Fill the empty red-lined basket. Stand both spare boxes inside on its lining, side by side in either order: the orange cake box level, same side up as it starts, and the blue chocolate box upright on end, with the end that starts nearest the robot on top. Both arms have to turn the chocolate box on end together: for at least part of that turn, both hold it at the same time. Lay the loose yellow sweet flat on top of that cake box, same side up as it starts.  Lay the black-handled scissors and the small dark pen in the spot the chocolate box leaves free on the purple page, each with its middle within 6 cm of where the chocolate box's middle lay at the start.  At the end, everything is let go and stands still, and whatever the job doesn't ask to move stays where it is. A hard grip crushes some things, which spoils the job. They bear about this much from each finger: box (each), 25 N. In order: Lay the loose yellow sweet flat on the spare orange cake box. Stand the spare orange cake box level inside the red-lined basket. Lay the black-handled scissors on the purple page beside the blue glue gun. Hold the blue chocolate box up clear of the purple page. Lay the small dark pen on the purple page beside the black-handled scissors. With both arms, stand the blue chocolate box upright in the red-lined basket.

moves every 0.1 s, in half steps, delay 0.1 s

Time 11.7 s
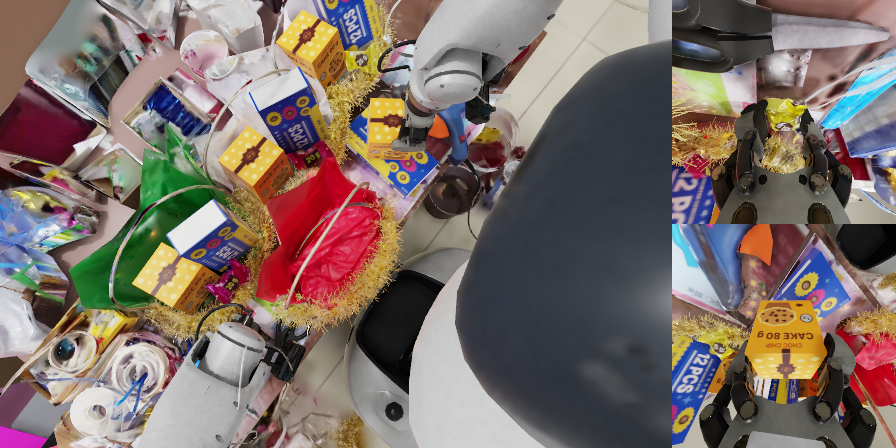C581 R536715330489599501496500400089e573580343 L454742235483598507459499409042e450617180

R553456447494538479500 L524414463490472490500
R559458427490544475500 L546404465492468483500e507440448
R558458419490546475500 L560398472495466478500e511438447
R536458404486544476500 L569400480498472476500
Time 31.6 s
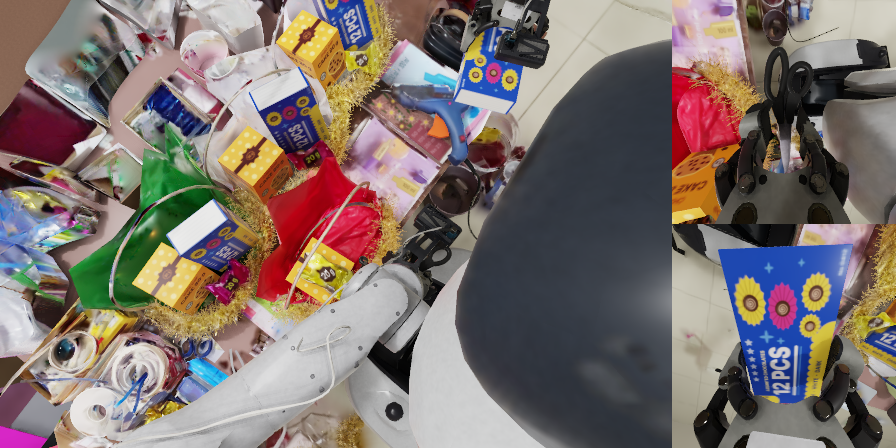C581 R569696353491592463404501526104e613577341 L541720274534590526580487441031e460642207

Re489492499 L558518613495462478500
Re486492499 L547522616496456483500
L521528615502450493500e572566532
L495530615510446502500e571560525
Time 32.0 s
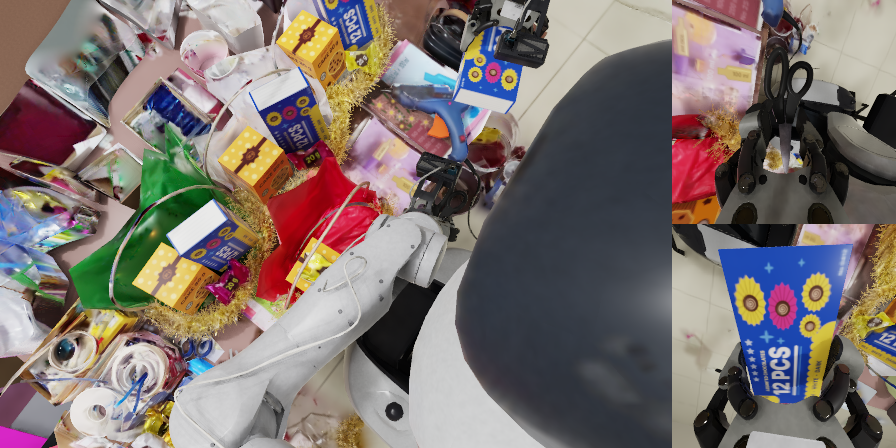C581 R569696352491592463404501527104e612577341 L548726298533587536592477469031e473654217

L474532601513446510500
L458532591517448517500
L445536572512450521500
L443542557508450519500
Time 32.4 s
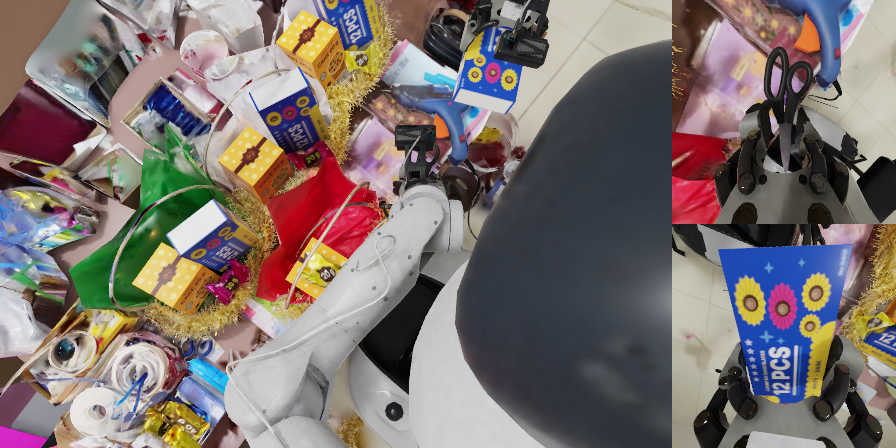C581 R569696352491592463404501527104e612577341 L539733316505585552599490507031e487663222

L446542538503456516500e569536506
L449540523500460513500e567534500
L462534513499474506500
L475530510500490503500
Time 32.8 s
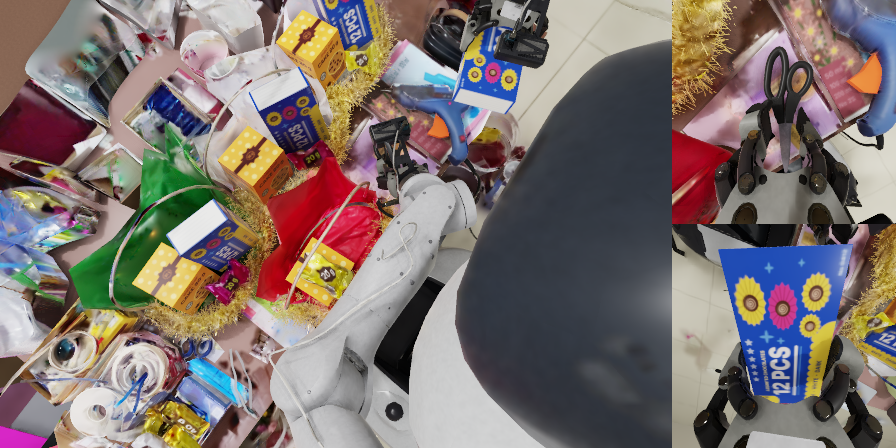C581 R569695352491592463404501527104e612577341 L528742321483584552595500532031e498668223

L483514508
L495502504e509506495
L501494507e506506495
L501496504
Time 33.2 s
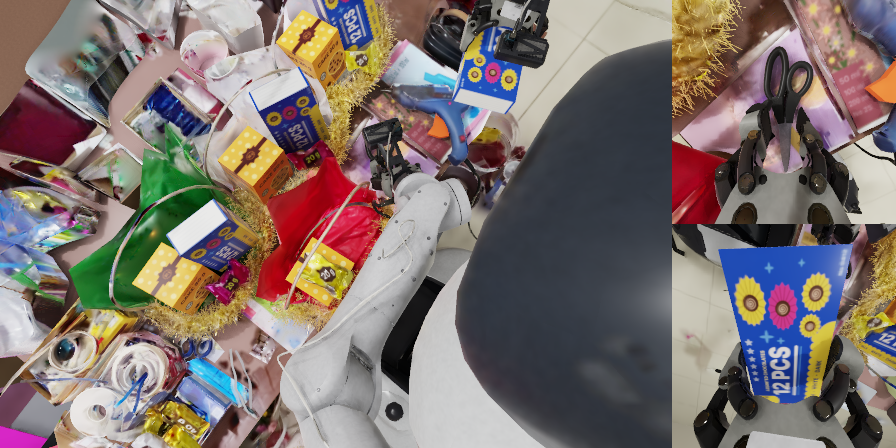C581 R569695352491592463404501527104e612577341 L526744321481584551594501534031e500669223

L498496504
L498496504
L498496504
L498496504
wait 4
L500506500
L500512500
L500512497
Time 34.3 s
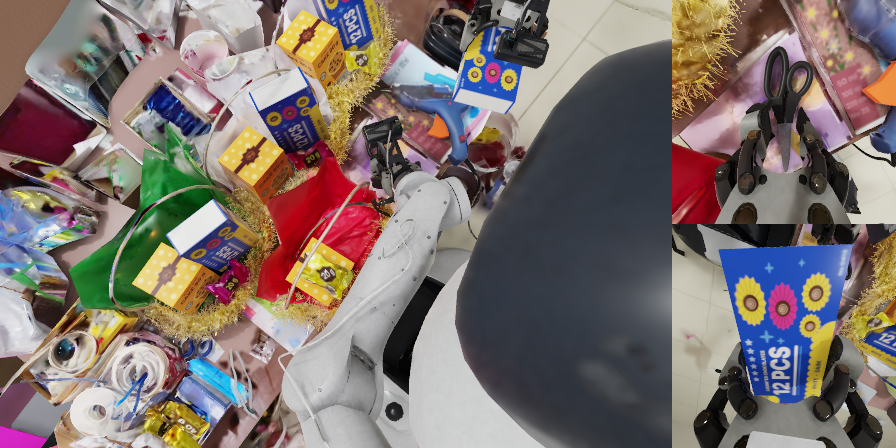C581 R569695352491592463404501527104e612577341 L526744322481583552594500534031e501670223

L502512496
L503510497e517514486
L500500500
L500500500500500500500
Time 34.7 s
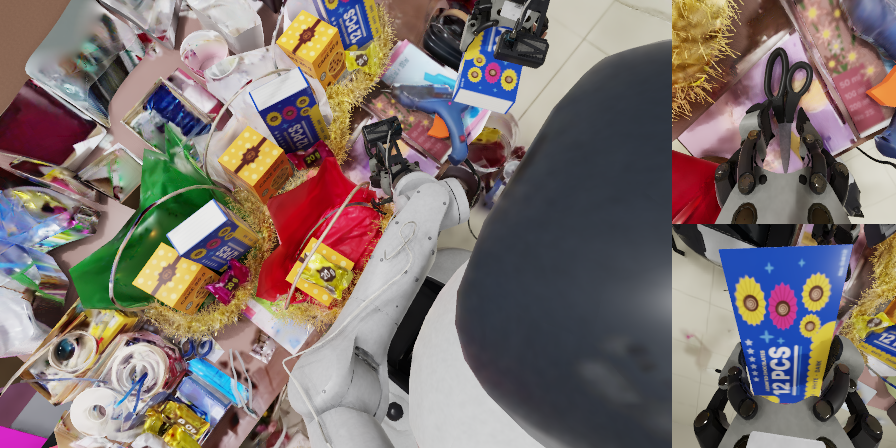C581 R569695352491592463404501527104e612577341 L526745323481583552594501534030e503671222

hold
hold
hold
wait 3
L500502500500500500514
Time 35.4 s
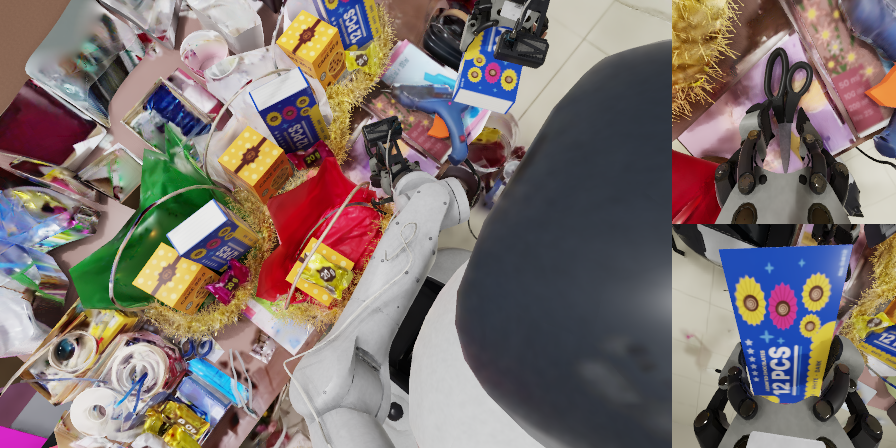C581 R569695352491592463404501527104e612577341 L526744323481583553594501533030e503671222

L500502500500500500514
L500500497500500500509
hold
hold
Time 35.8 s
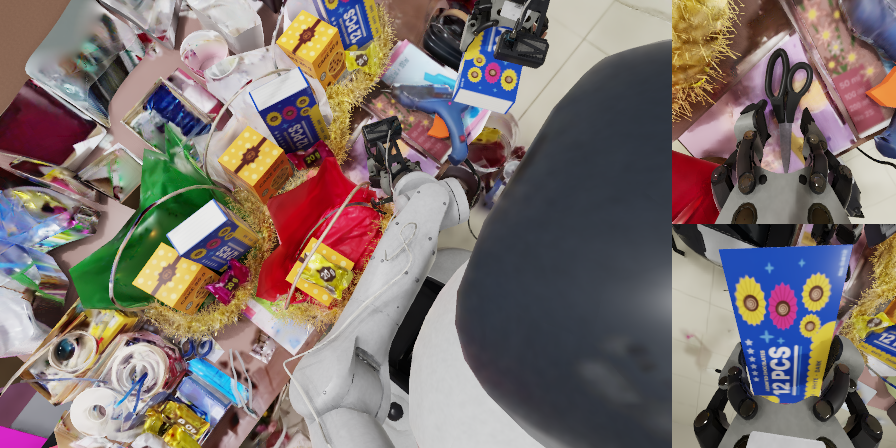C581 R569695352491592463404501527104e612577341 L526744323481583553594501533043e503671222

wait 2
L510482497
L521462494499502498500
L545442489499518493494
L559434483501532489494e467500478
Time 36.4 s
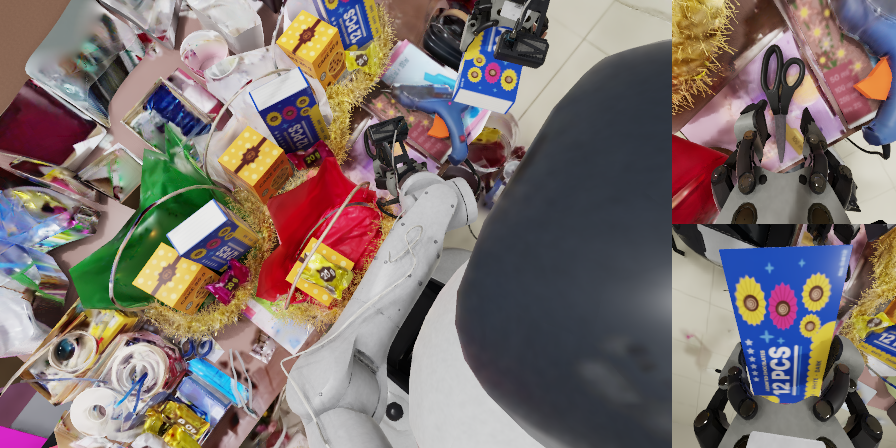C581 R569695352491592463404501527104e612577341 L530740321483584552595500531042e501670221

L561454458494546487487e461504467
L561476435485550484487
L551486423482550487490
L548482423483552488495
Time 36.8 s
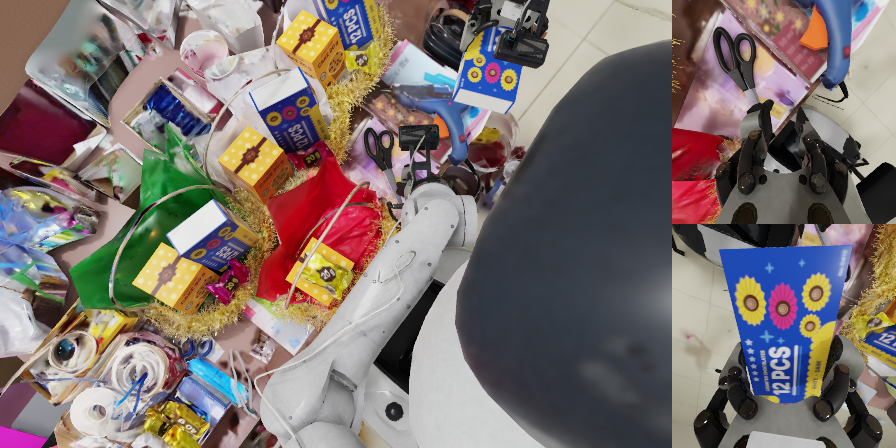C581 R569695352491592463404501527104e612577341 L546732309513589544599489493025e491669215

L527474409486552489500
L508462398490552490500
L478452397497542493500e436484431
L461444401503534495500e436480415
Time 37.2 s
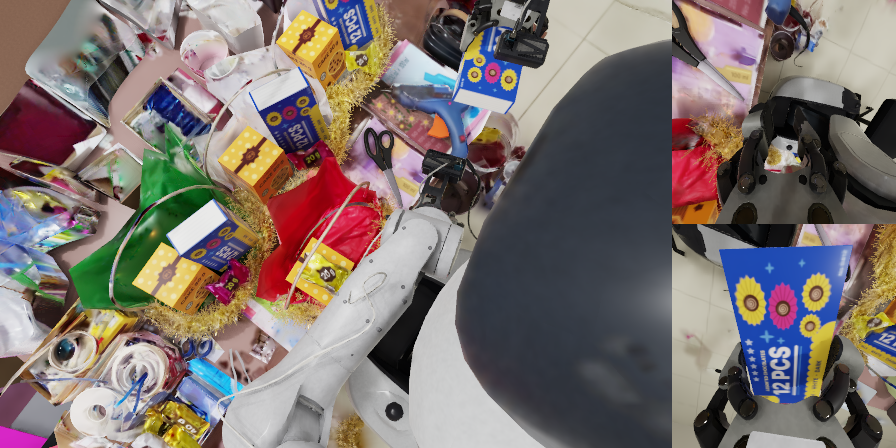C581 R569695352491592463404501527104e612577341 L550726288534590527589479458024e479665206

L450442404506526495500
L448440403506526495500
L439450405507520499500
L435460403508512501500
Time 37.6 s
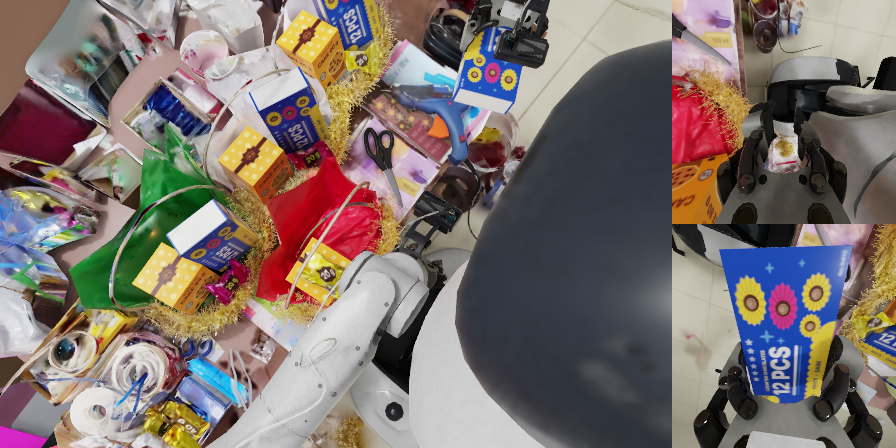C581 R569695352491592463404501527104e612577341 L540715267542588524578479442024e468658185

L432482400510500502500e483450355
L428502401511490507500e504442340
L431526399510478510500
L431538402510470512500
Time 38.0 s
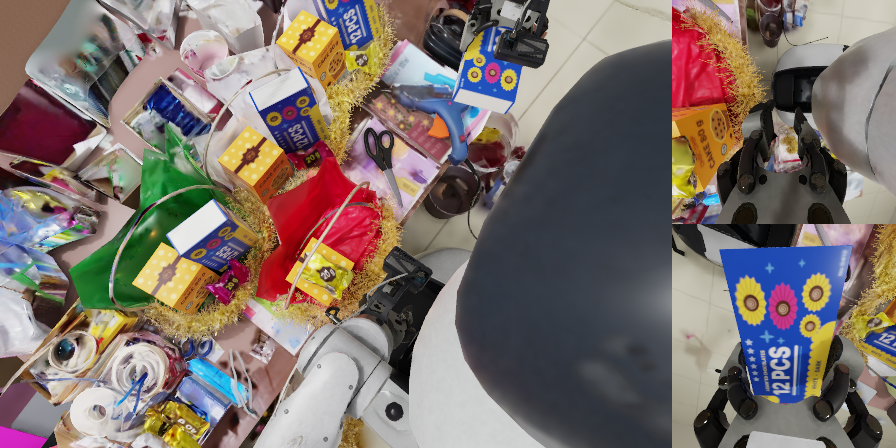C581 R569695352491592463404501527104e612577341 L524714248535587535583489445024e466645157

L434546396506468511500
L434548399506466511500
L428548401503460510500
L425548401498454507500
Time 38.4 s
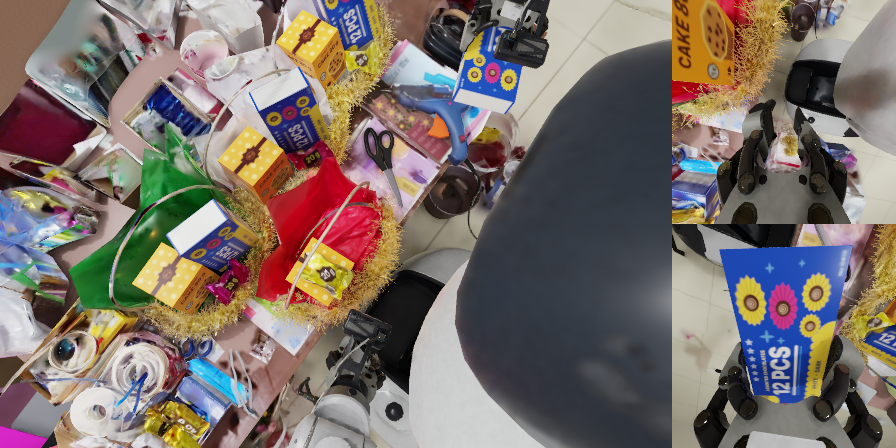C581 R569695352491592463404501527104e612577341 L509723229517586548595499469024e473628136

L421542412493448503500
L424536422489444499500
L427530435489444496500
L427528441489444496500
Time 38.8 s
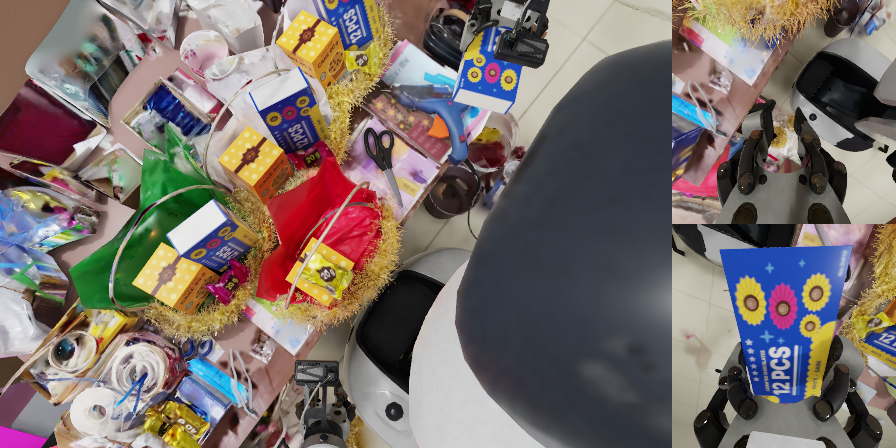C581 R569695352491592463404501527104e612577341 L492730213497589545600498509024e476619130

L426526447489442496500
L429524450489442496500
L429524454490444498500
L429526460492444499500
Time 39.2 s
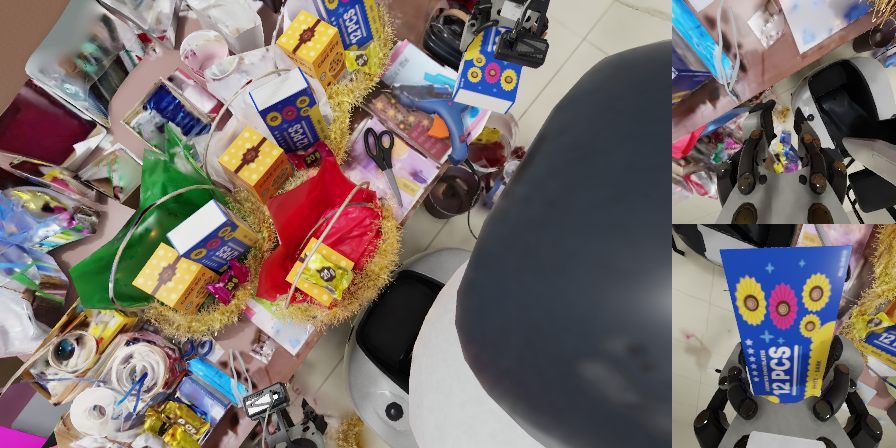C581 R569695352491592463404501527104e612577341 L478736201483593533586497551024e477617129

L438526471494450499500
L448522480497458500500
L460516489498468501500
L469512494498478501500
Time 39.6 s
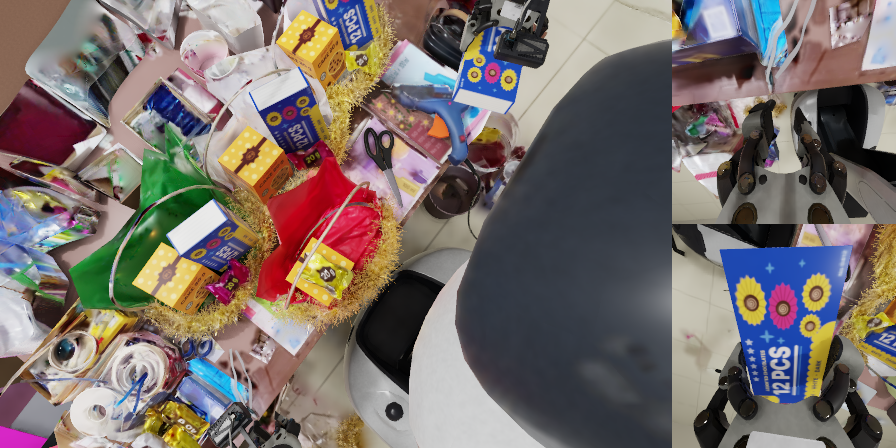C581 R569695352491592463404501527104e612577341 L469740195475594524567499574024e476619130

L484506500500490500500
L491500502
L495498504
L495498504
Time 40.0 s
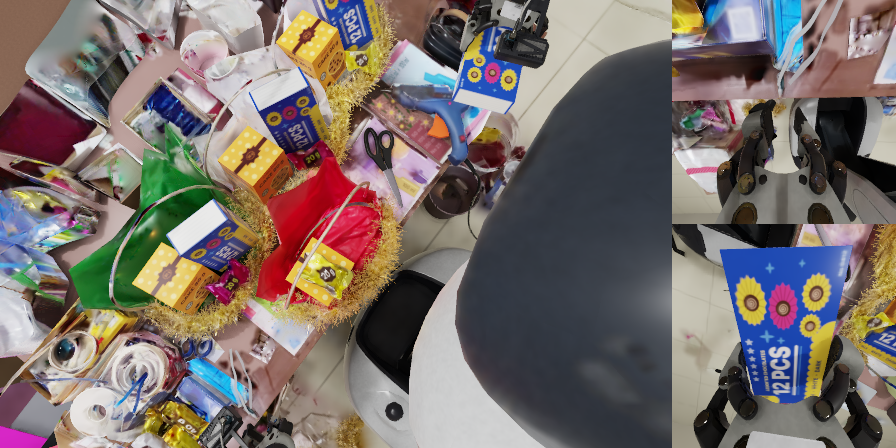C581 R569695352491592463404501527104e612577341 L466742194474594521562499579024e476621131

L495498504
L495498504
L495500504
hold
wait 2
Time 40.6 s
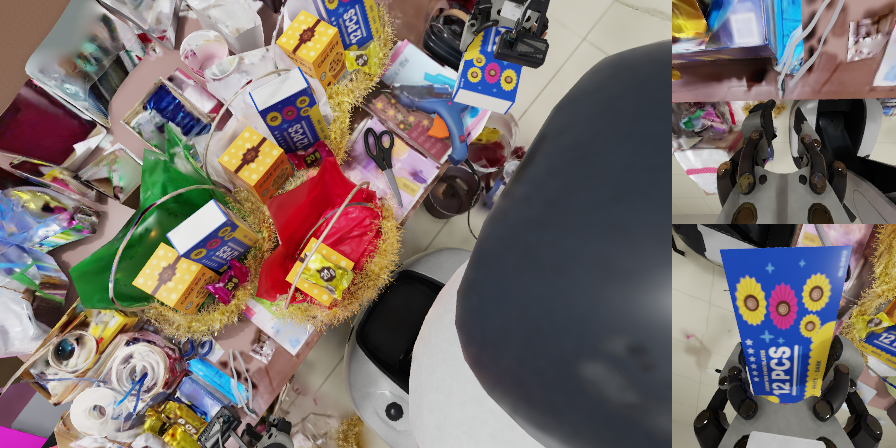C581 R569695352491592463404501527104e612577341 L466742194474594521562499579024e476621131

hold
L496504501
L491506502
L490506500498502501500
L491508502
L491510505
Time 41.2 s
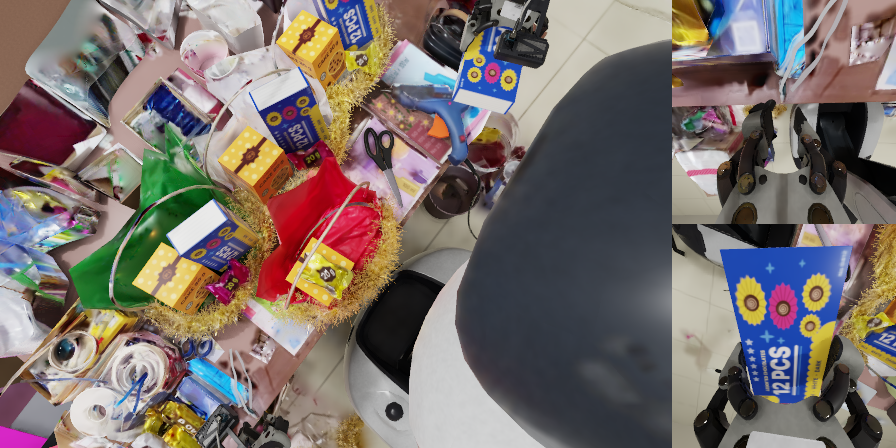C581 R569695352491592463404501527104e612577341 L464743195473594521562500578024e475622131

L491508505
L491508505
L491510505
L492508506
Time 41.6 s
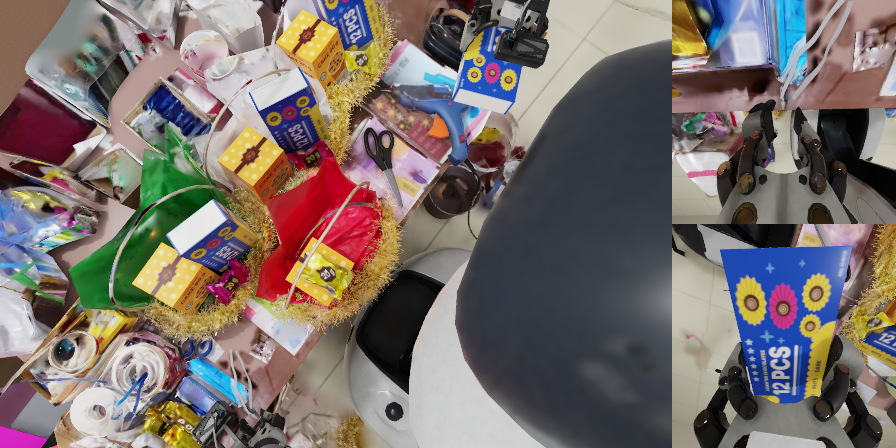C581 R569695352491592463404501527104e612577341 L462745196473594521562500578024e475624132

L494506505
L495506504
L497508503
L498508501
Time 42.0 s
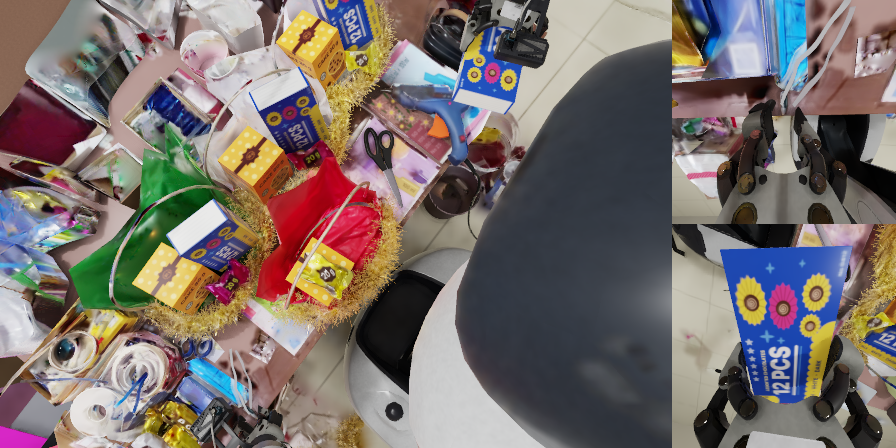C581 R569695352491592463404501527104e612577341 L461746197473594521562500578024e474625133

L500506500
L502506499
L502506499
L502506499
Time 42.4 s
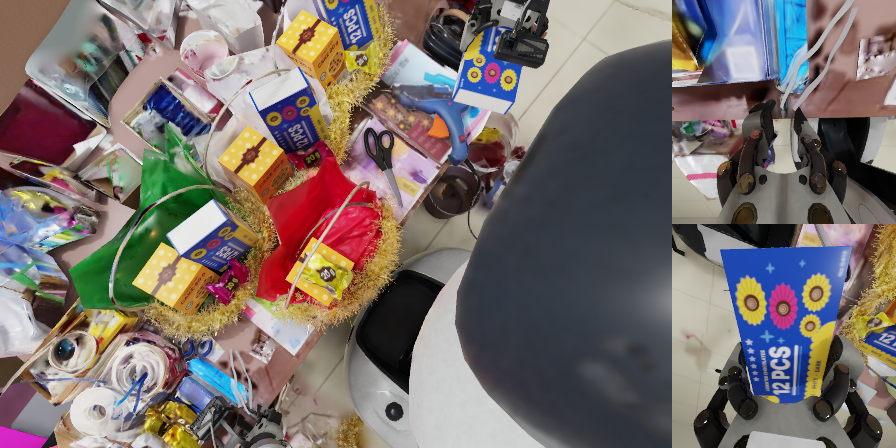C581 R569695352491592463404501527104e612577341 L460747197473594522562500578024e474626133

L503506497
L500500500
L500500500
hold
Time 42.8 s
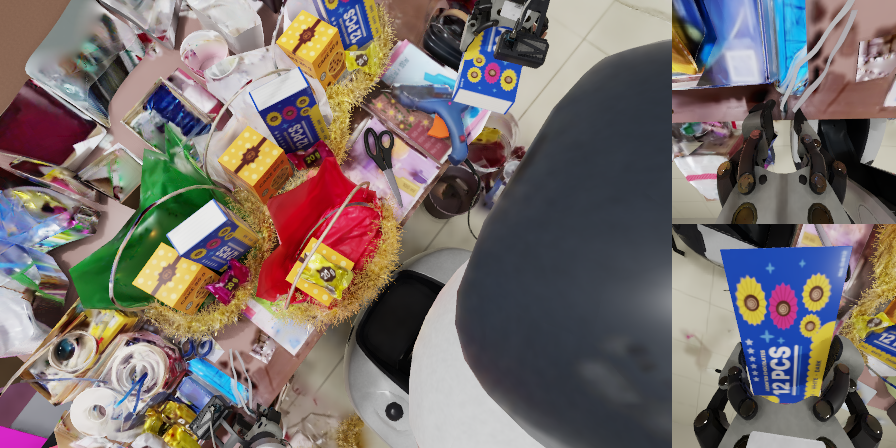C581 R569695352491592463404501527104e612577341 L460747197473594521562500578024e474626133

hold
L502500499500500500494
L502500499500500500494
L502500499500500500488
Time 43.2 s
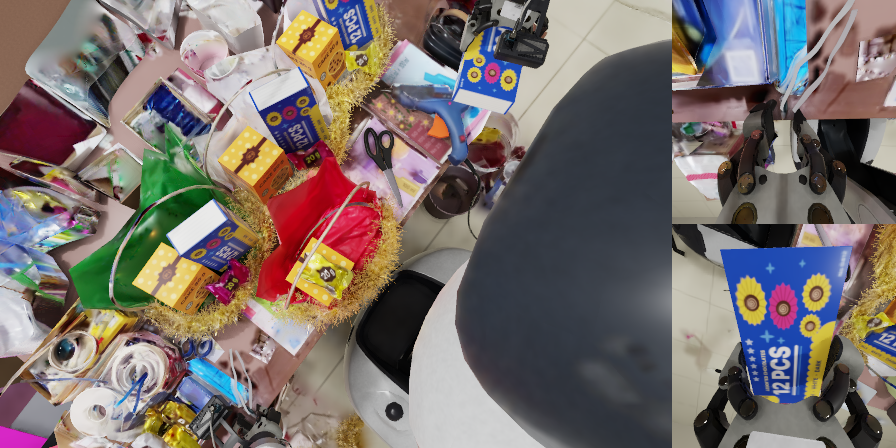C581 R569695352491592463404501527104e612577341 L460747197473594521562500578019e474626133

L502500499500500500489
L502500499500500500491
L502502499500500500494
L500502500500500500495
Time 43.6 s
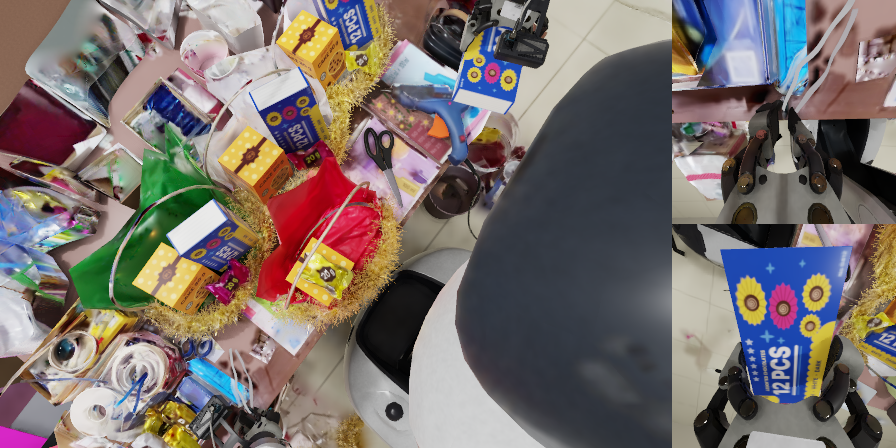C581 R569695352491592463404501527104e612577341 L460747197473594522562500578007e474626133

L502500499500500500495
L502500499500500500495
L500500500500500500504
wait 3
L504500489
L508500478
L512500470
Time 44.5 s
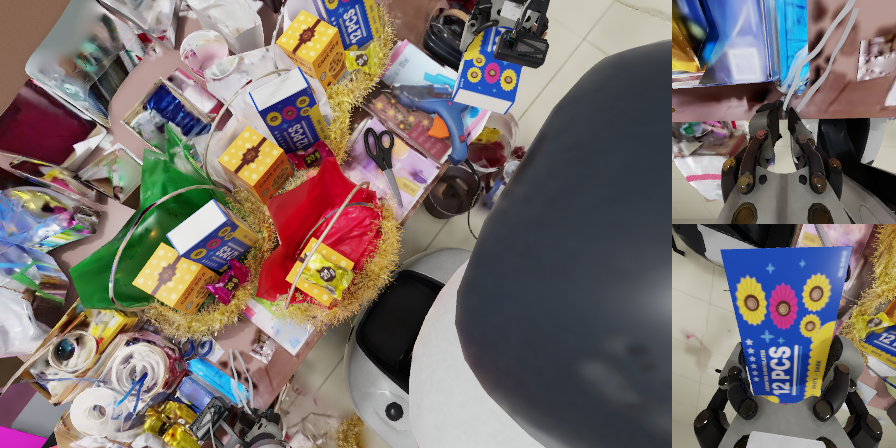C581 R569695352491592463404501527104e612577341 L461747195473594522563500578007e475625133

L512498470
L516496472
L520494474
L539482481500506500500
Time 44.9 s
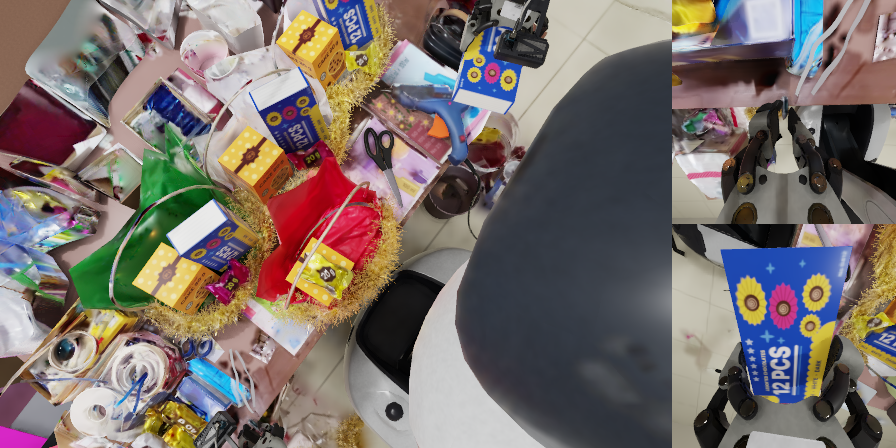C581 R569695352491592463404501527104e612577341 L463746190473594522563500578007e476621131

L555472489501512502500
L563472518505532503500
L561476541509550505500
L559478550511556507500
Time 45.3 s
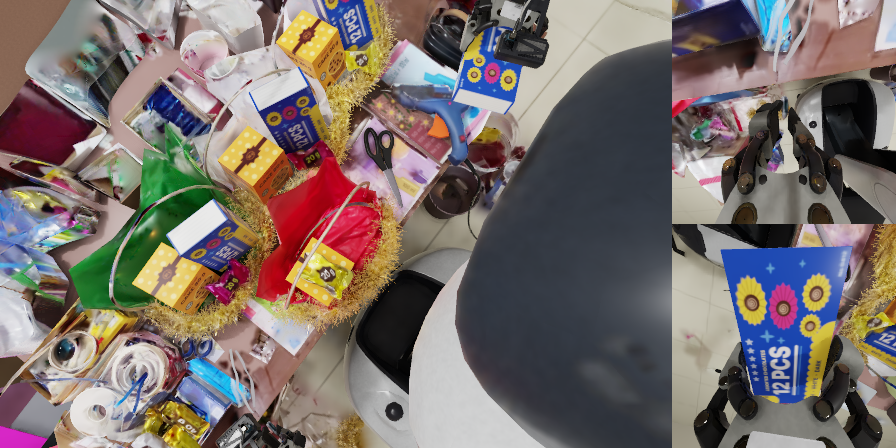C581 R569695352491592463404501527104e612577341 L474740194475591532579500561007e477618129

L559478548509556508500
L560478552509556508500
L559478550511556507500
L557476554511558507500
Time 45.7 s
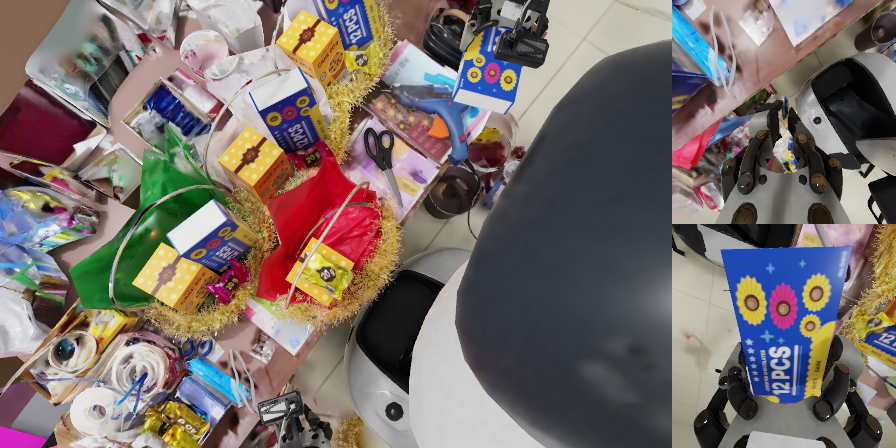C581 R569695352491592463404501527104e612577341 L487736205487587547597502523007e477618129

L554476554510558510500
L555474561509556508500
L557474562508556507500
L562468576504558505500
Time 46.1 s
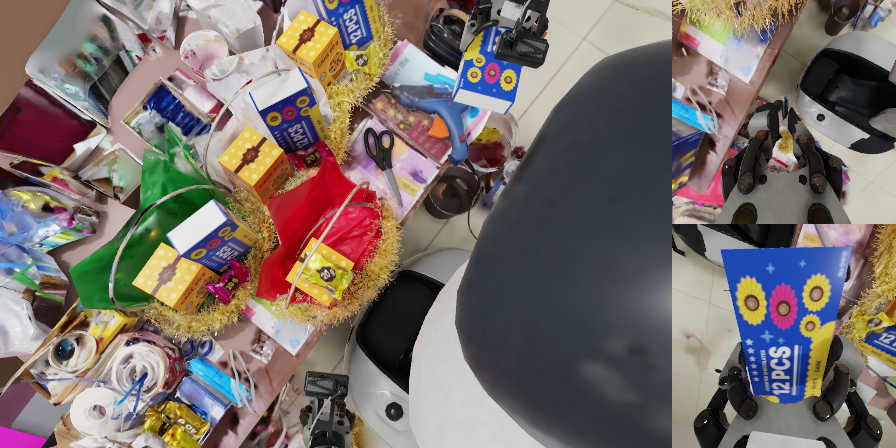C581 R569695352491592463404501527104e612577341 L500731217505584553598507479007e476622131

L565464584495558504500
L566456601490554500500
L568454607483552498500e474620583
L571450613480550498500e477640621
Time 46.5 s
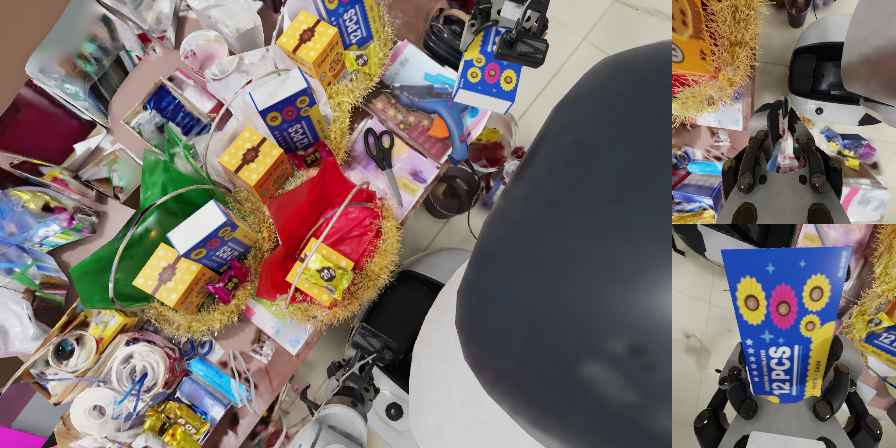C581 R569695352491592463404501527104e612577341 L516725233525590535580501440007e471637144

L573450616479546496500
L571462617479536496500
L566470619480526501500
L566488616481504502500
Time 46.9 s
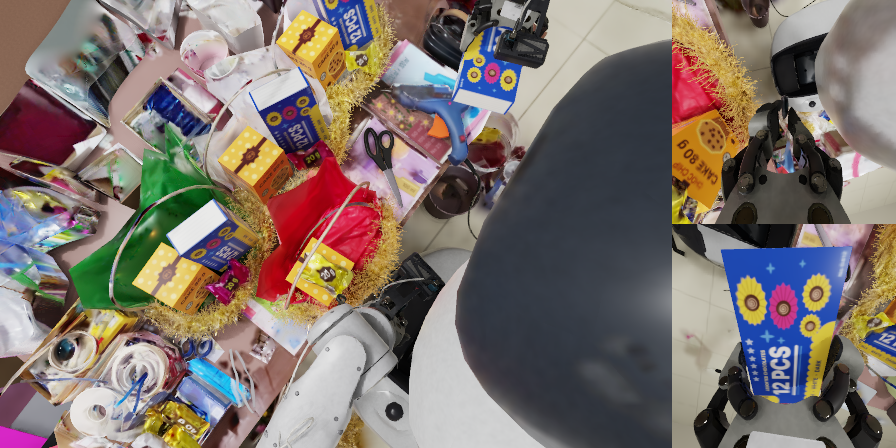C581 R569695352491592463404501527104e612577341 L530719251534593512563487424007e469658172

L563502619485486504500
L558522610489466506500e543514633
L554532608492450509500e548504613
L545542603493446511500
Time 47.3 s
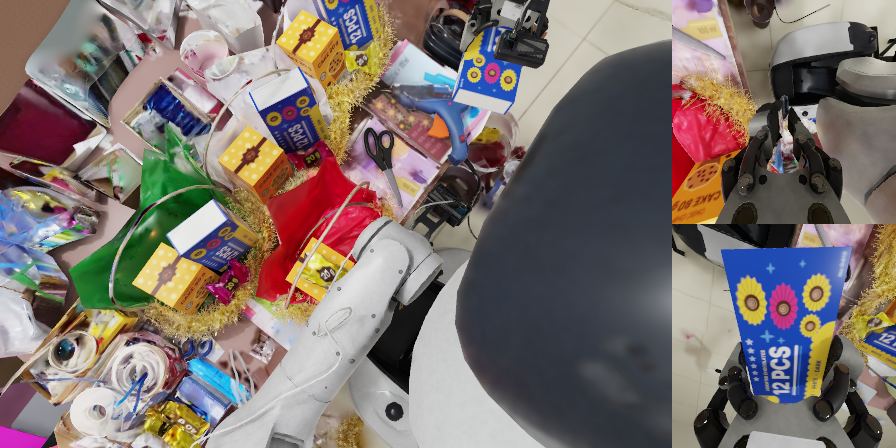C581 R569695352491592463404501527104e612577341 L543722277528596508580482443007e480666205

L545542603495444509500
L530556597500444503500e563508559
L514566594509446498500e553510534
L481568595513456507500
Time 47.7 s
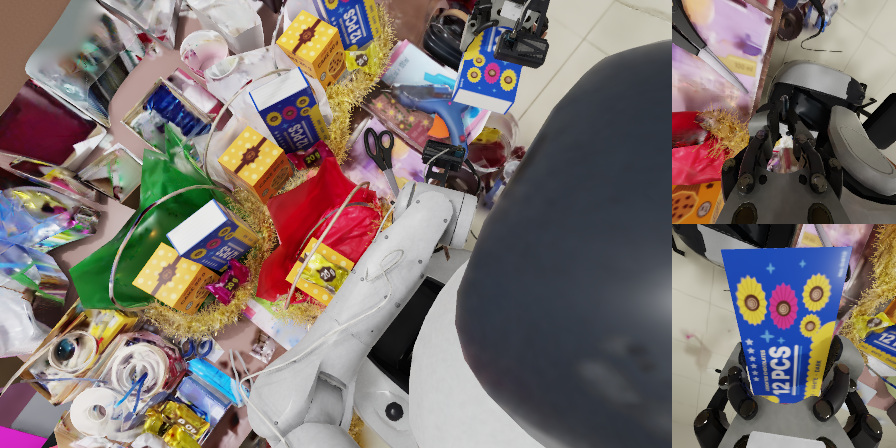C581 R569695352491592463404501527104e612577341 L548733298519596520597485481006e492668219

L474560598517468512500
L470538594517484515500
L470522584512494518500
L472518558507498515500
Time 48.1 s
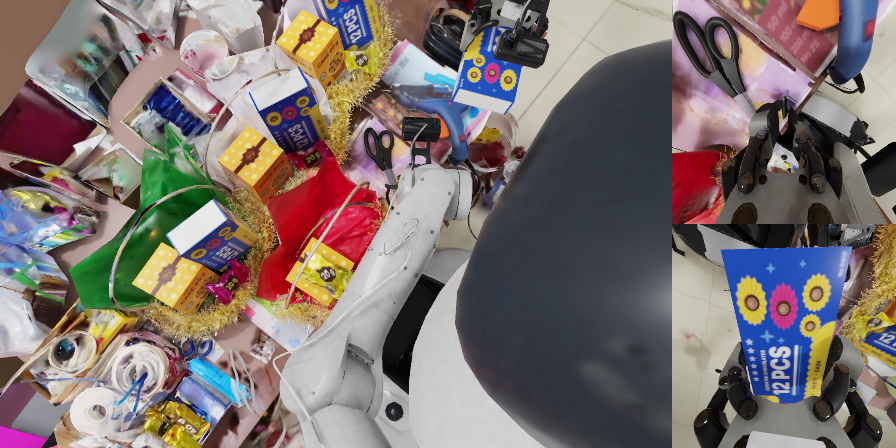C581 R569695352491592463404501527104e612577341 L542742318505594533600497494006e501668225

L477522532503500507500
L482518509
L493504503
hold
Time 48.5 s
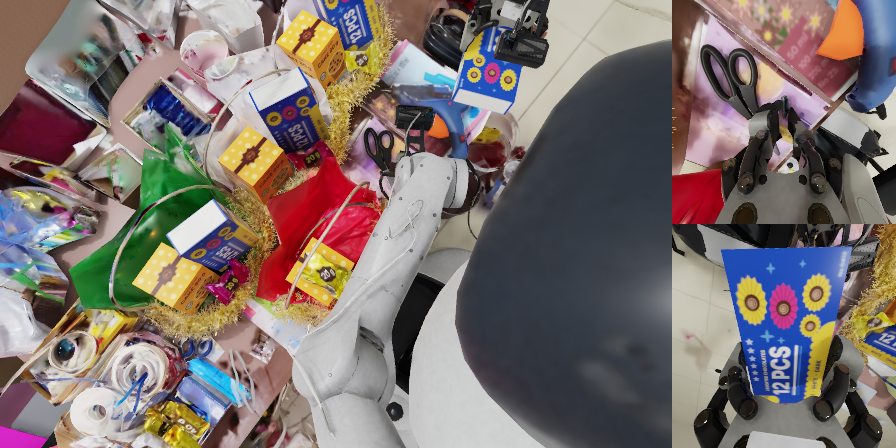C581 R569695352491592463404501527104e612577341 L539745321502594535600500494006e504666229

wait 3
L498504501
L498510501
L500512500
L502510499
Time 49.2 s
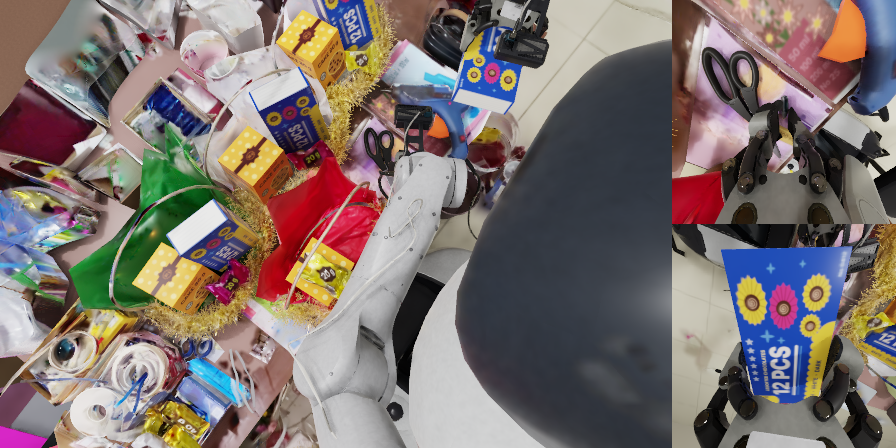C581 R569695352491592463404501527104e612577341 L538746322502594535600500494006e505666229

L503508497
L503510497
L502512496
L500500500
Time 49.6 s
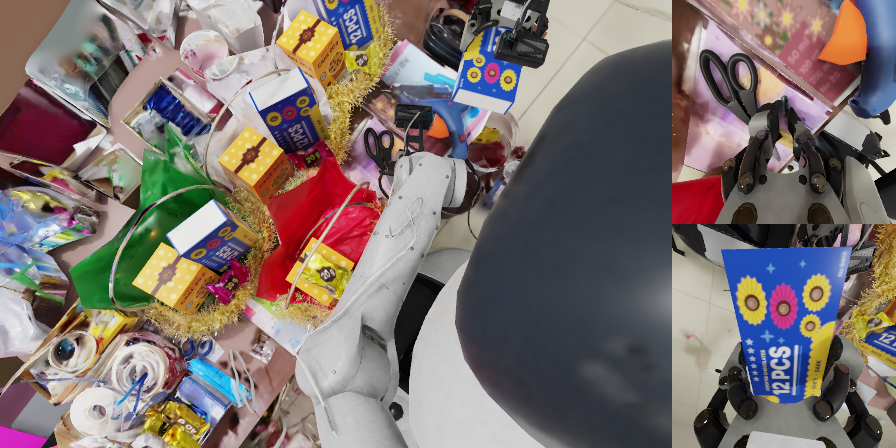C581 R569695352491592463404501527104e612577341 L539746323502593536600500494006e505666229

L500500500500500500500
hold
hold
hold
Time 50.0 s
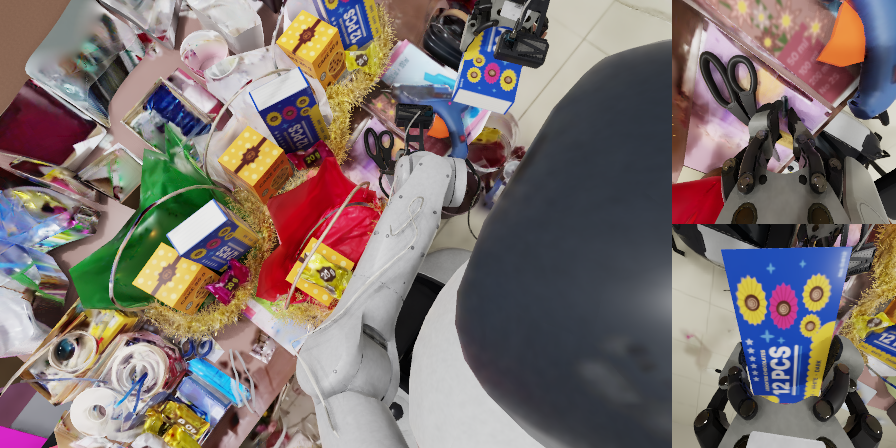C581 R569695352491592463404501527104e612577341 L539746323502593536600500494006e506666229

hold
L500502497500500500514
L500502497500500500510
L500500500500500500505
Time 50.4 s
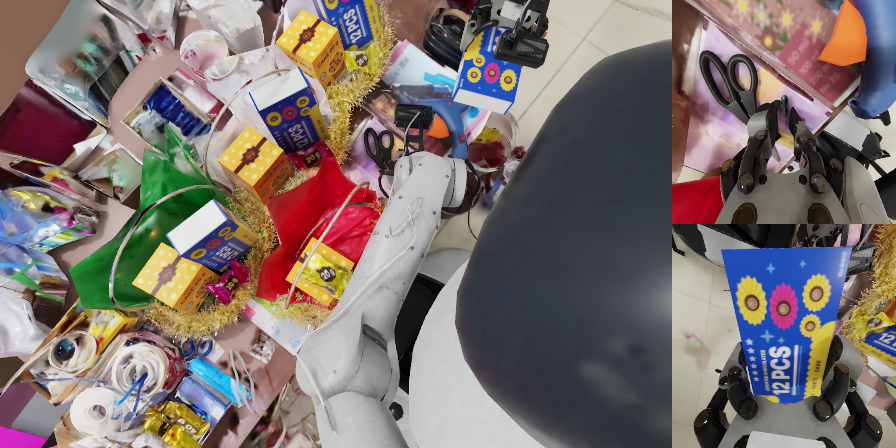C581 R569695352491592463404501527104e612577341 L539746323502593536600500494016e505666229

hold
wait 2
L510482497502502499500
L521462494502506496500
L544456488508522488500
